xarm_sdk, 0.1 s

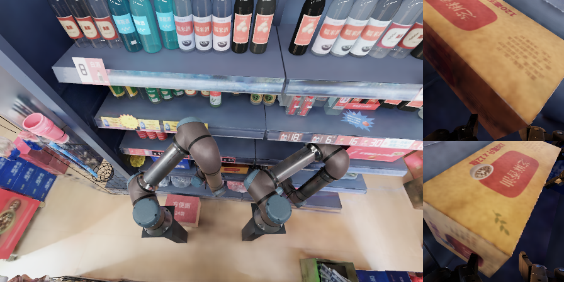R 434 -271 -521, 85 50 -17, -12 50 86, 55. L 472 -10 -518, 80 -35 -48, -8 73 -68, 54. Camera -196 -11 729, 55 1 -83, -2 -100 -2
right.set_servo_cartesian([434.1, -270.5, -520.8, 101.4, 29.0, 126.3])
right.set_gripper_position(532)
left.set_servo_cartesian([472.2, -10.0, -518.0, -125.0, 33.8, -135.0])
left.set_gripper_position(525)

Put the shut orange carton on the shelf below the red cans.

right.set_servo_cartesian([432.5, -266.6, -523.1, 101.2, 28.5, 126.0])
right.set_gripper_position(523)
left.set_servo_cartesian([473.1, -19.0, -518.2, -123.4, 33.5, -134.3])
left.set_gripper_position(523)
